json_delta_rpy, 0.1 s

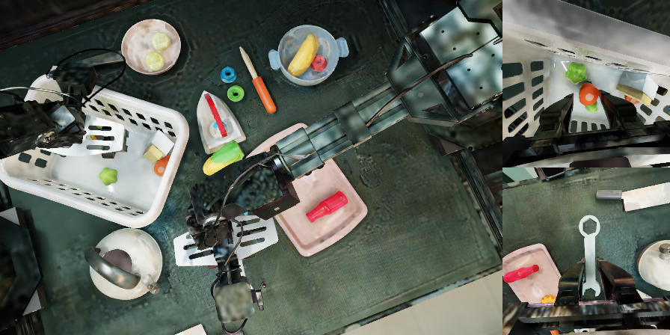R -122 44 66, -34 2 -94, 13 99 -2, 19. L 143 210 42, 12 -5 -99, -40 -92 -1, 47. Camera -107 6 701, 17 -6 -98, -35 -94 0

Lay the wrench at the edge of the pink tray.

{"right": {"position": {"x": 2.5, "y": -3.7, "z": 0.3}, "rotation": {"roll": -0.2, "pitch": -0.1, "yaw": 0.1}, "grip": 0.05}, "left": {"grip": 0.77}}
